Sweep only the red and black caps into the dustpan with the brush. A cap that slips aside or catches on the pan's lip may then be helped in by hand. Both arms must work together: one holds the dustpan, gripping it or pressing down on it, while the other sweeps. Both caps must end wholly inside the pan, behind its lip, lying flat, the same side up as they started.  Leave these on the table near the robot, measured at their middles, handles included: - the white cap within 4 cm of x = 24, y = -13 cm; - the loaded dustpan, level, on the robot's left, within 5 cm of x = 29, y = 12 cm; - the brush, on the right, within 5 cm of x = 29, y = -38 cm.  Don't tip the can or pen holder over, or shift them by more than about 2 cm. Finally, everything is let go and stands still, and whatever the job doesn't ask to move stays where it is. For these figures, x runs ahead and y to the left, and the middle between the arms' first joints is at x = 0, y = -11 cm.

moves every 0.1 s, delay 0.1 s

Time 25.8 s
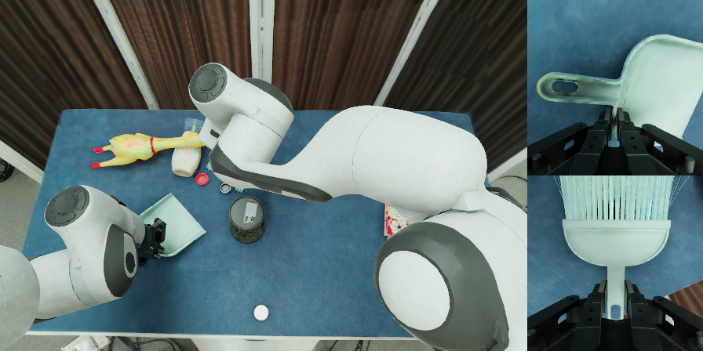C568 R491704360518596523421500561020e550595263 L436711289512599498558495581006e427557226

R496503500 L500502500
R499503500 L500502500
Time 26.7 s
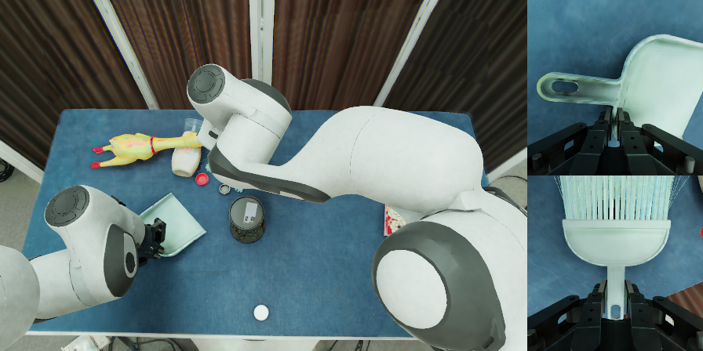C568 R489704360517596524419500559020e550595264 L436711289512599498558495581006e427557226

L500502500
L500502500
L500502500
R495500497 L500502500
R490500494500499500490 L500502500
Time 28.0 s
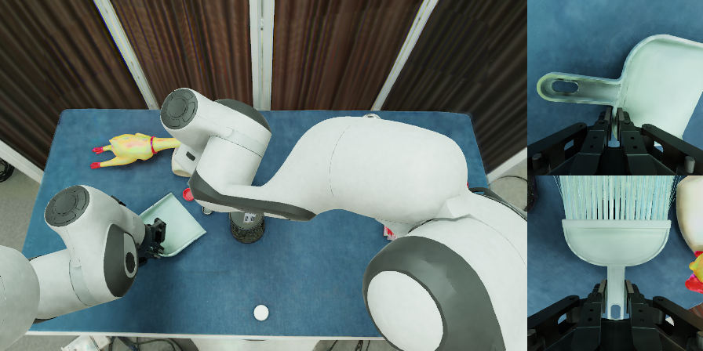C568 R480705345520596521427500569020e545590260 L436711289512599498558495581006e427557226

R492499481500507500490 L500502500
R487498483500503500490 L500502500
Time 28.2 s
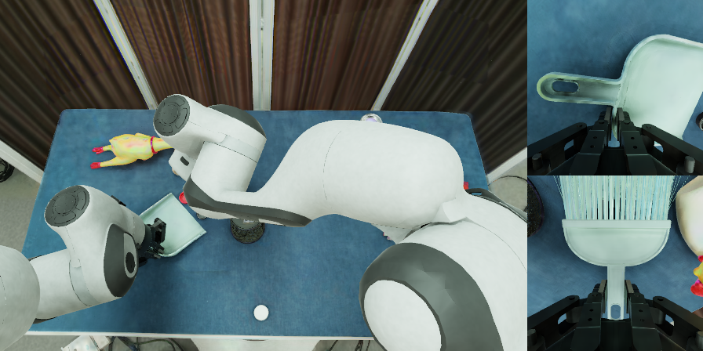C568 R479705341521596520432500573020e544588259 L436711289512599498558495581006e427557226

R483499481 L500502500
R479500478 L501502500
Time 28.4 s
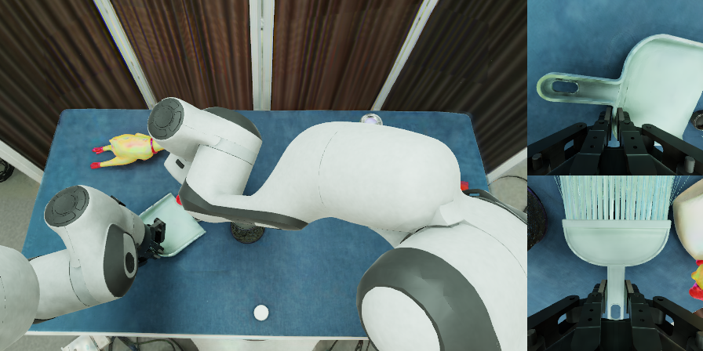C568 R475704338521596519432500573020e542588259 L436712289512599498558495581006e427557226

R487498485 L501502500
R491497490 L501502500
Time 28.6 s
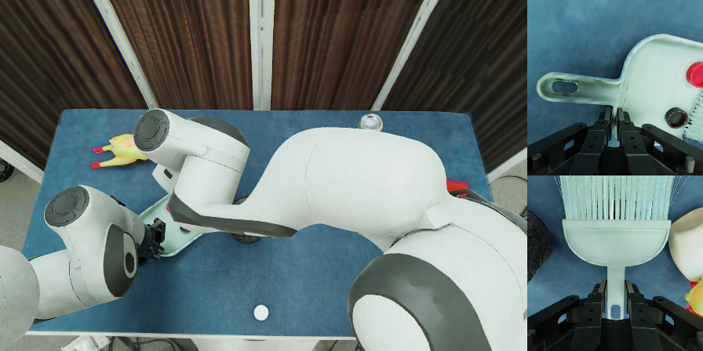C568 R472704335521596519432500573020e541587258 L436712289512599498558495581006e427557226

R494499491 L501502500
R495499493 L501502500
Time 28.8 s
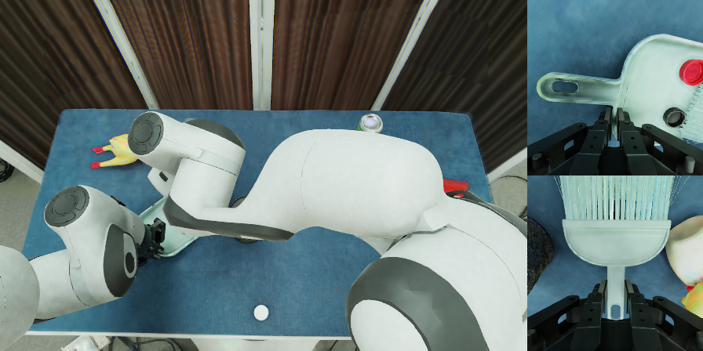C568 R470704333521596519432500573020e540587258 L436712289512599498558495581006e427557226

R504494501 L501502500
R511491508 L501502500
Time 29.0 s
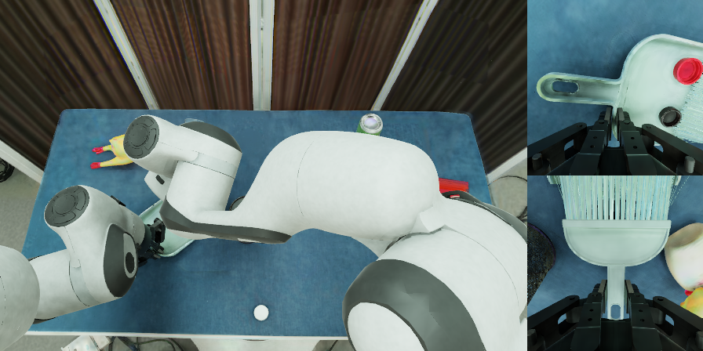C568 R470704333521596519432500573020e540586257 L436712289512599498558495581006e427557226

R516483513 L500502500
R516478514 L500502500
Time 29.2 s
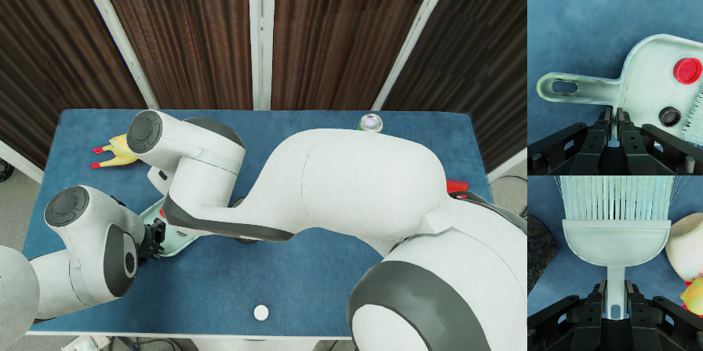C568 R473701336521596520432500574020e541585257 L436712289512599498558495581006e427557226

R515475512 L501502500
R514477511 L501502500
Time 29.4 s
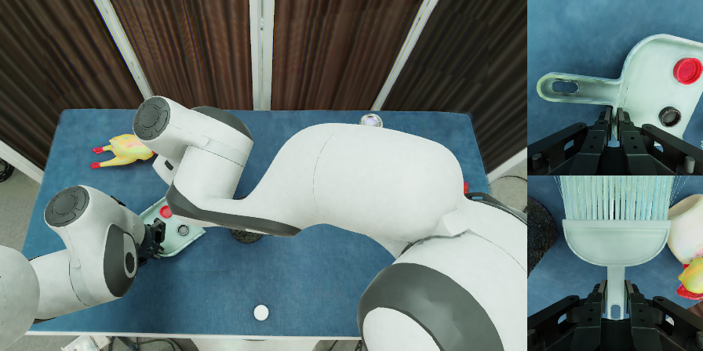C568 R475697338521596520432500573020e543584256 L436712289512599498558495581006e427557226

R508488505 L500502500
R503497501 L500502500
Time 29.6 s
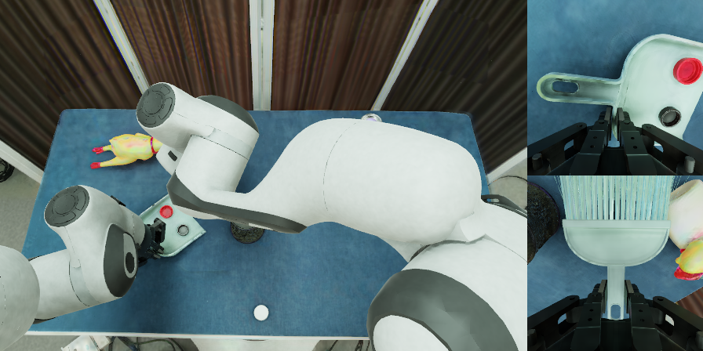C568 R478692341521596520432500574020e544582255 L436712289512599498558495581006e427557226

R499502497 L500502500
L501502500
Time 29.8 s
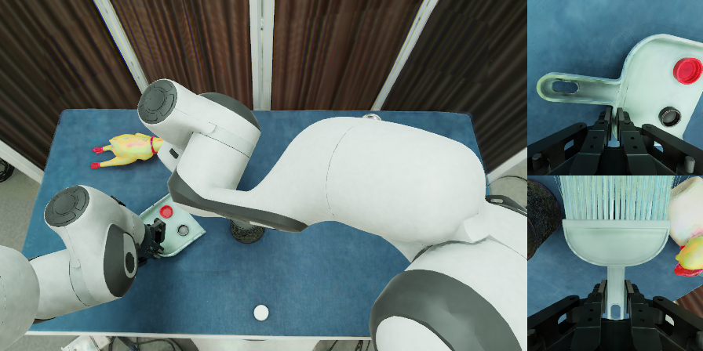C568 R478693340521596519432500573020e544582255 L436712289512599498558495581006e427557226

L500502500
L500502500
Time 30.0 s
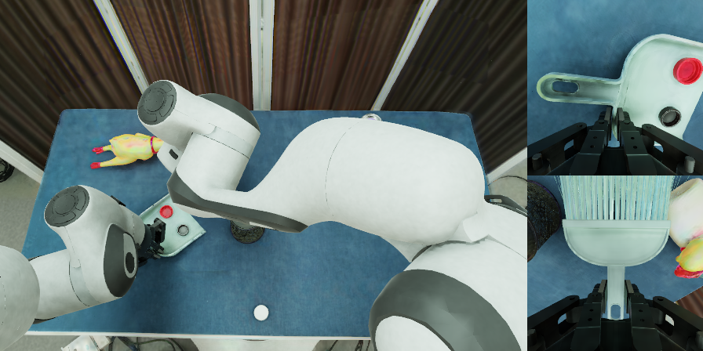C568 R478693340521596519432500573020e544582255 L436712289512599498558495581006e427557225

L500502500
L500502500
R501490500 L500493500500501500494
R501480500500502500490 L500483499500504500494
R506470496499504501490 L498477492501511499494
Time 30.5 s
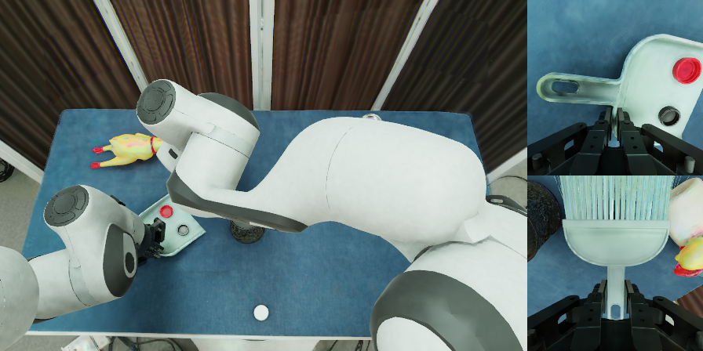C568 R478689340522596520433500574020e544580253 L436709289512599498560494580005e427556222

R510467491498506501490 L496479485501516498495
R520478484498507502490 L493489481502518497496
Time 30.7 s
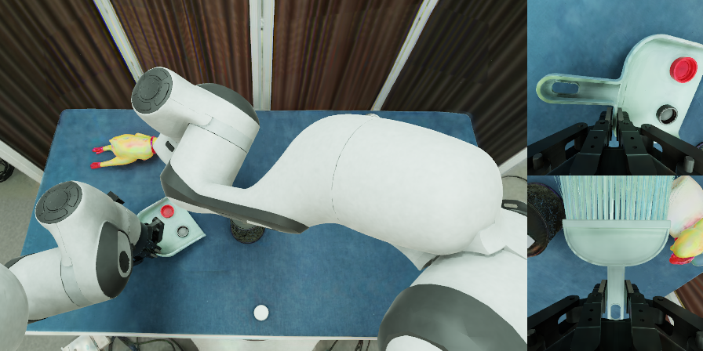C568 R479684340522596518436500576020e545578251 L435705287512599498567494574005e428554217

R527488480498509502490 L492496481501519496496
R530499477498510503490 L492501481501519496496
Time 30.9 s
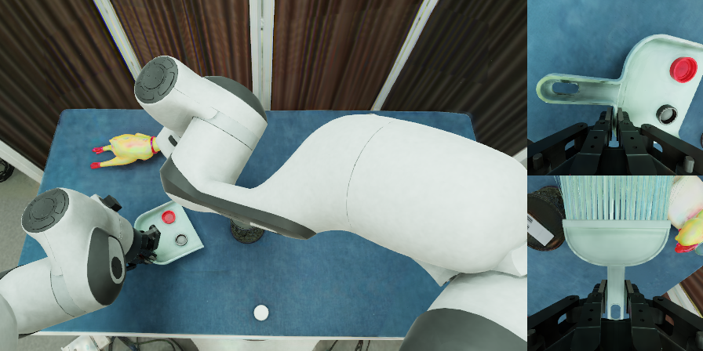C568 R483679336522596516440500580020e547574247 L434703284514599497576491564005e429553212

R530502479499509503490 L493502482501520496496
R529502479499509503490 L494502482501519497496
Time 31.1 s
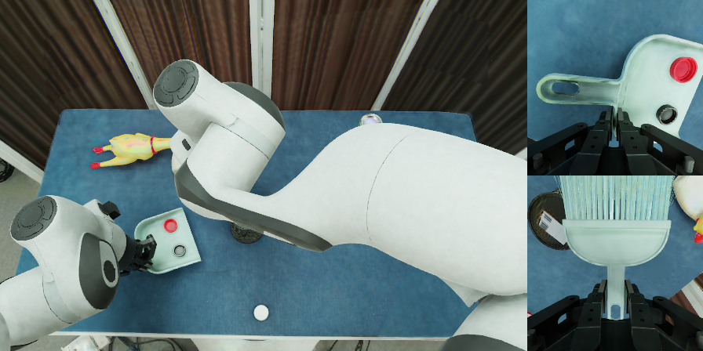C568 R490679332521597513446500584020e550570243 L432704280516599495584489552005e429553211

R529503477499509503490 L494502482501518497496
R529502478499509503490 L494504484501516497496
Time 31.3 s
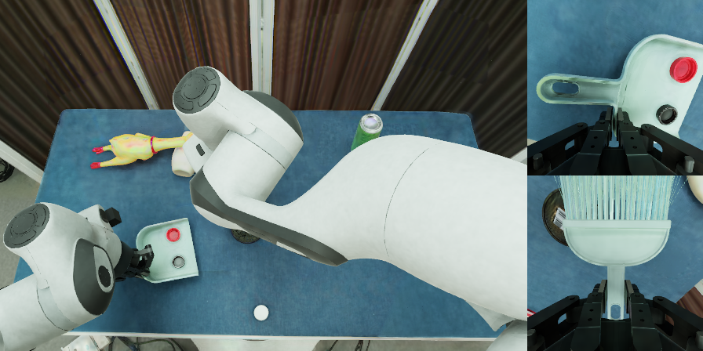C568 R497680327520597510454500589020e552566237 L430705275517598493592487537005e428553209

R529502478499509503490 L495506486500515497496
R529502478499509503490 L496509489500513497496
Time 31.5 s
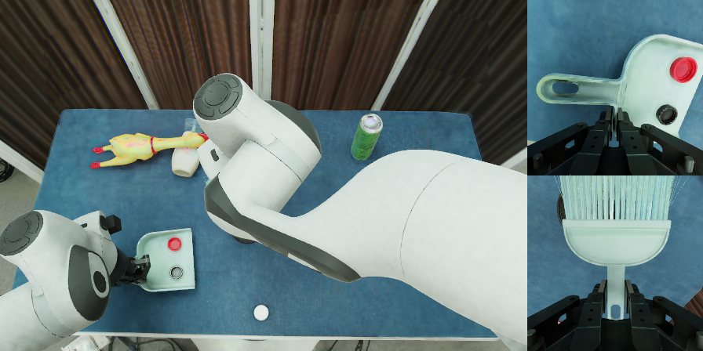C568 R502681323519598509458500591020e552563233 L429706273518598492594485529005e428553209

R529502479499509504490 L497510492500511498496
R529502479499509504490 L498512495500508498496
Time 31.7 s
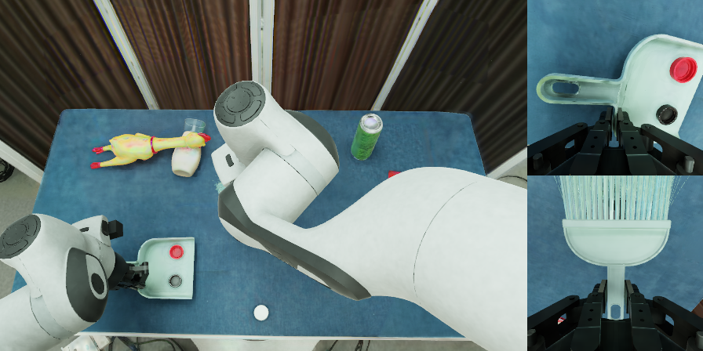C568 R509681318518598506466500594020e552560226 L428708270519598490597483519005e427553211

R529502479499509503490 L499512497500506499496
R528502479499509503490 L499510498500504499496
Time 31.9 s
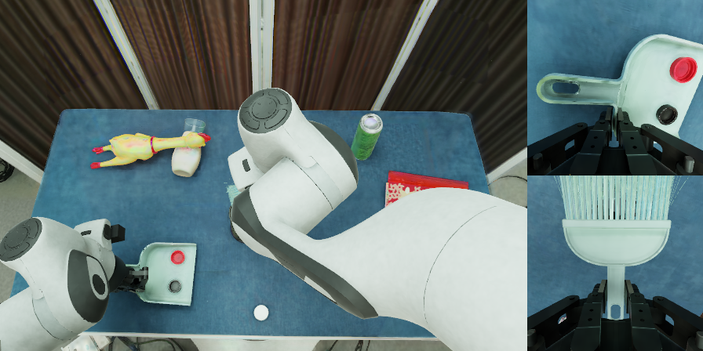C568 R516682314516599504473500596020e551557221 L428711269519597489597482515005e427553214

R528502479500509503490 L499508499500503499496
R529503479500509503490 L500505500
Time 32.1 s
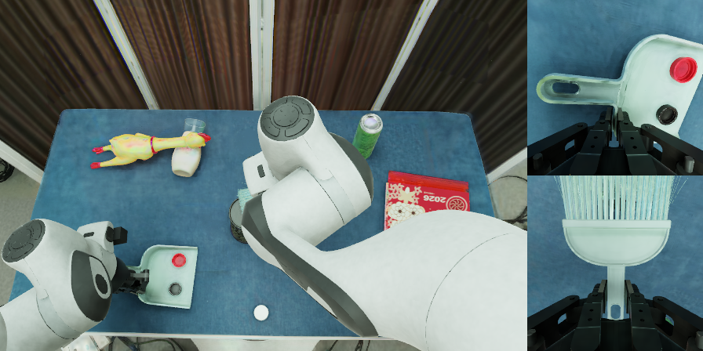C568 R520682310515599503478501598020e549556217 L428712269519597488598482513005e426554216

R529504479500509503490 L500503501500502499496
R527505479500509504490
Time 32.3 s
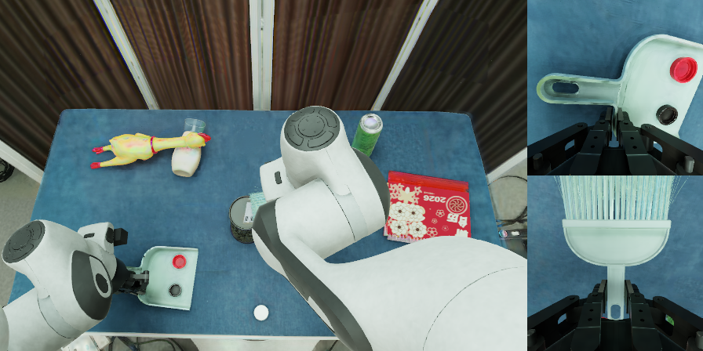C568 R526683306513599501485501599020e545554211 L427713268520597488598482512005e426554217

R529505480501509504490
R529507479501509503490
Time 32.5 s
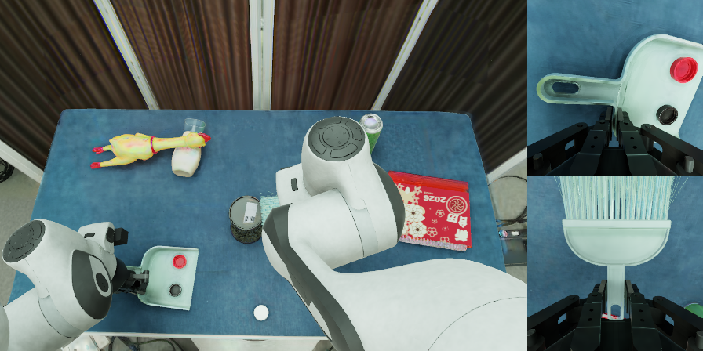C568 R533684300510599500494501600020e542554206 L427713269520597488598482511005e426554218

R528507480501509503490
R526508480501509503490
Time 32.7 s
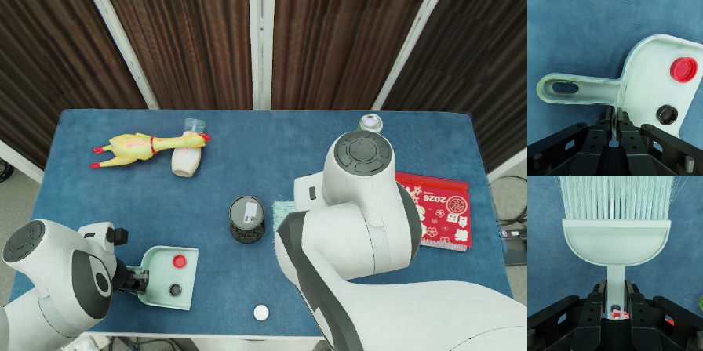C568 R539686296509600500500500600020e540553202 L428713269520597488598481511005e426554218

R527508480501509503490
R527510479501508503490
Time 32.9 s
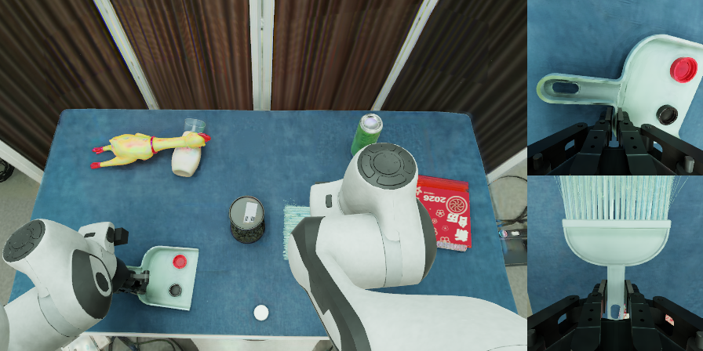C568 R545688291507600499507500600020e539553200 L428713269520597488598481511005e426554218

R526512480501508503490
R525514480501508503490
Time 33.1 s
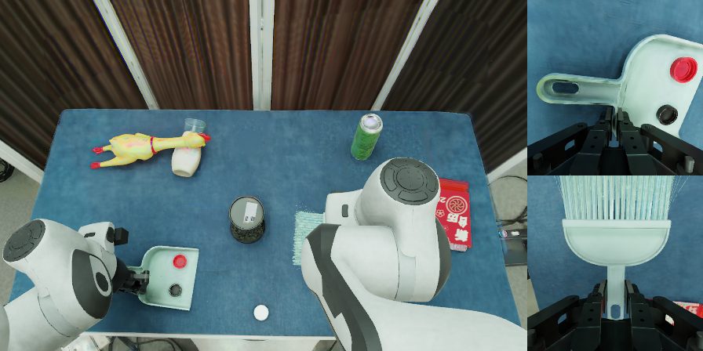C568 R550691287505600499513501599020e539553199 L428713269520597488598481511005e426554218

R524515480501508503490
R523517481502508503490
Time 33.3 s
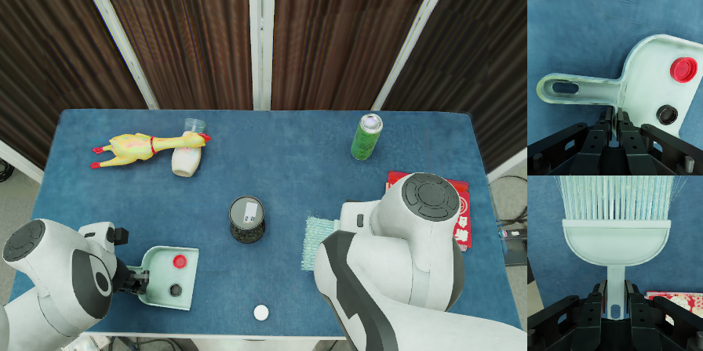C568 R555694282503600499519501598020e540553198 L428713269520597488598481511005e426554218

R522519481502508502490
R521521481502507502490
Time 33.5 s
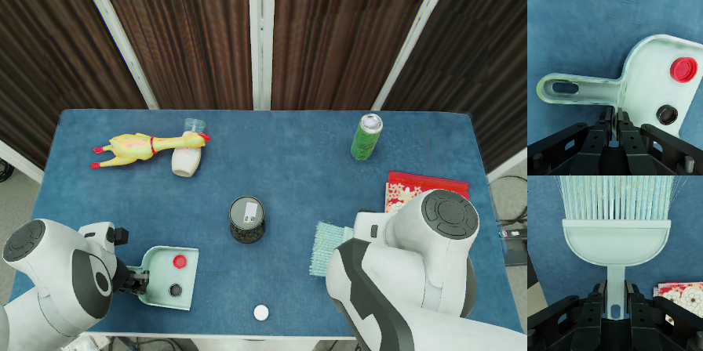C568 R559698278501600499525500597020e542553200 L428713269520597488598481511005e426554218

R522521481501507502490
R514512490501504502490
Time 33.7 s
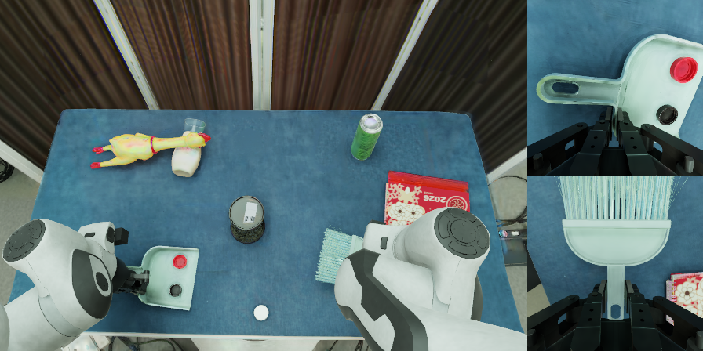C568 R563702274500600500530500595020e544553202 L428713269520597488598481511005e426554218

R511512493501504501490
R509513494502505501490
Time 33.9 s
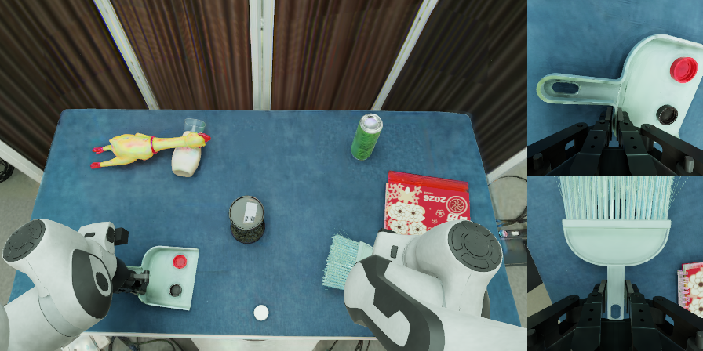C568 R565704273499600500532500595020e547553204 L428713269520597488598481511005e426554218

R512517489501505501490
R509511494
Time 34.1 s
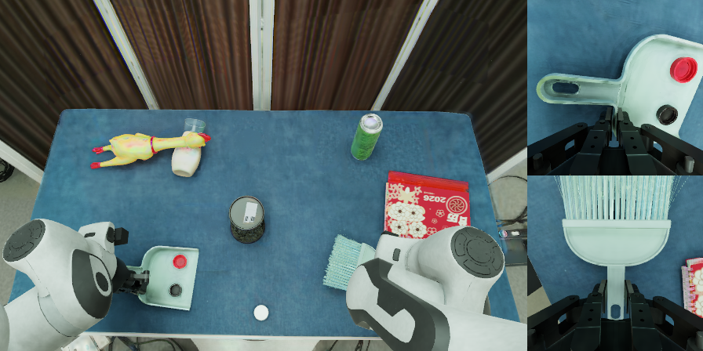C568 R567707270498600501535500593020e549553206 L428713269520597488598481511005e426554218

R504507500
R502508501501501500490
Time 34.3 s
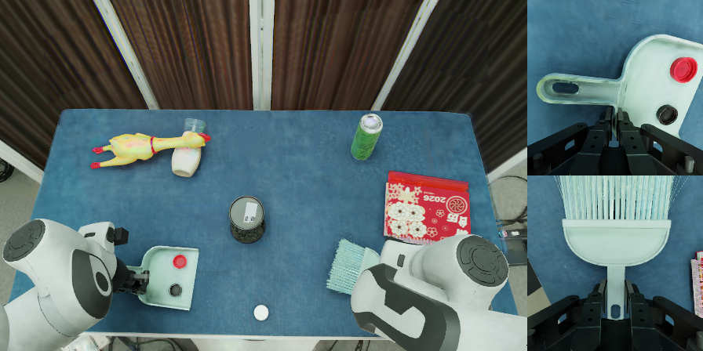C568 R568709270498600501536500593020e552554209 L428713269520597488598481511005e426554218

R503512498
R504510499501502501490
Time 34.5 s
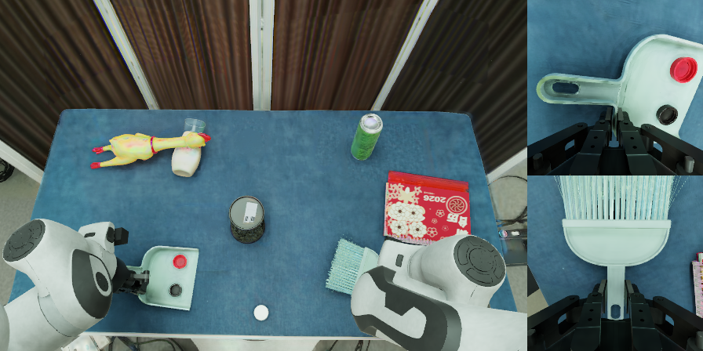C568 R568712269497600501537500593020e554554211 L428713269520597488598481511005e426554218

R503507500
R502506500
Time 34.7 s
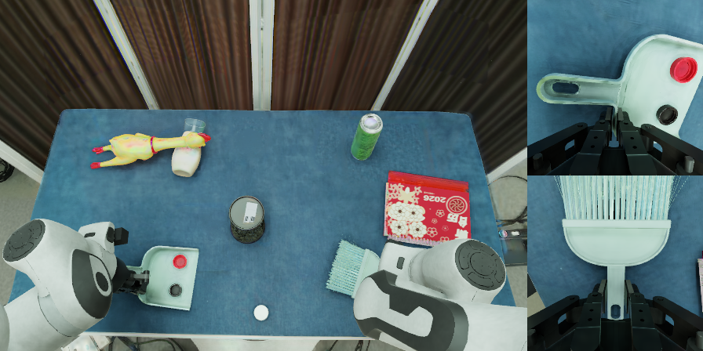C568 R569713269497600501538500592020e557555213 L428713269520597488598481511005e426554218

R502507500
R503507499501502500490
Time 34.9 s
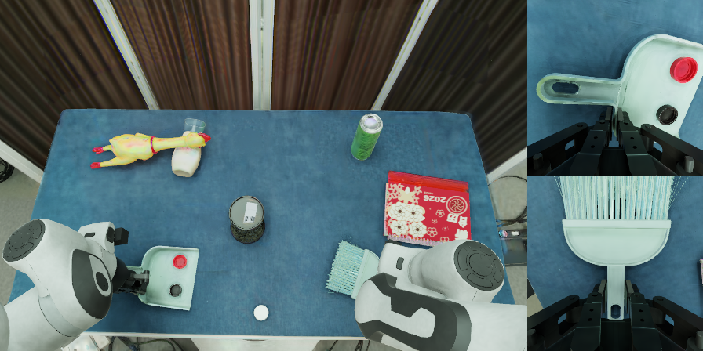C568 R569714269497600501538500592020e559556215 L428713269520597488598481511005e426554218

R502504500
hold
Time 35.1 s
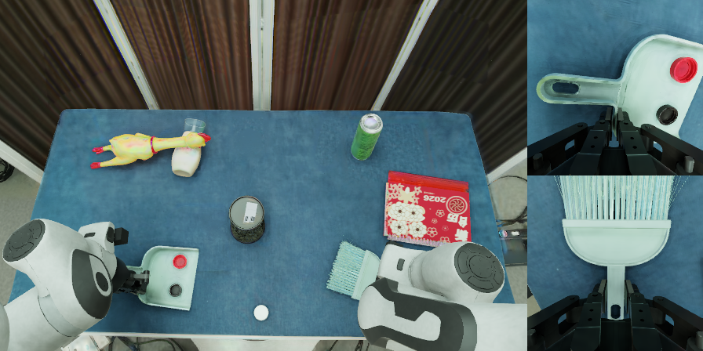C568 R569715268496600502539500592020e560556216 L428713269520597488598481511005e426554218

hold
hold
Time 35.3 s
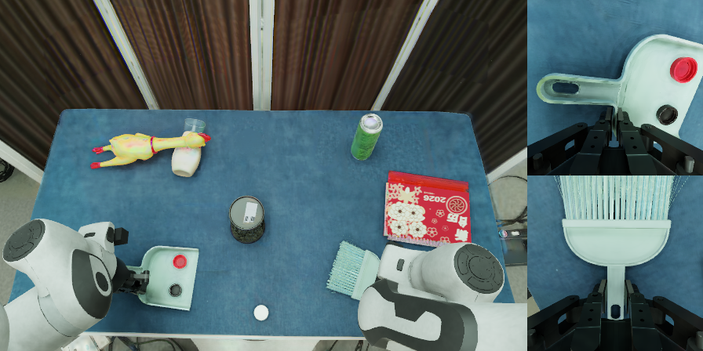C568 R569716268496600502539500592020e560556216 L428713269520597488598481511005e426554218

hold
hold
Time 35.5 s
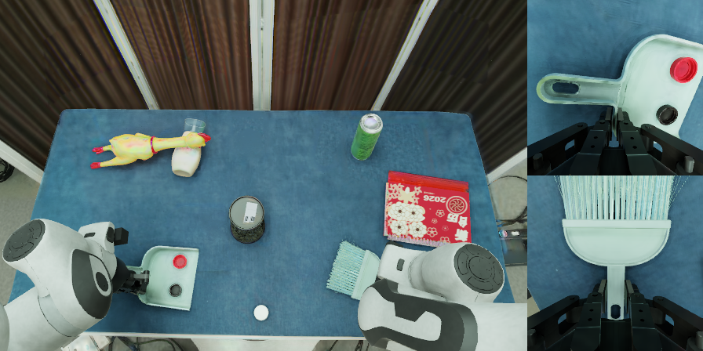C568 R569716268496600502540500592020e560556216 L428713269520597488598481511005e426554218

hold
hold
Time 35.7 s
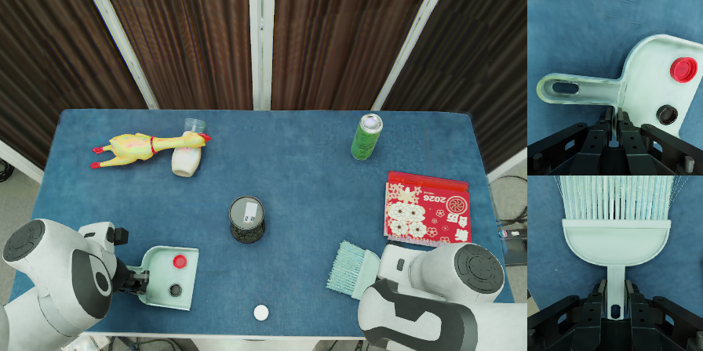C568 R569715269497600502540500592020e560556216 L428713269520597488598481511005e426554218

R501500500500500500519 L500500500500500500521
R500500500500500500519 L501500500500500500521
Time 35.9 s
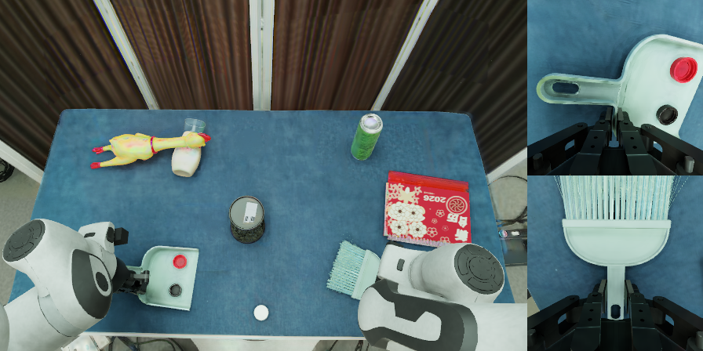C568 R569715268497600502540499592020e560556216 L428713269520597488598481511006e426554218

R500499500500500500519 L500499500500500500520
R500499500500500500511 L500499500501500500511
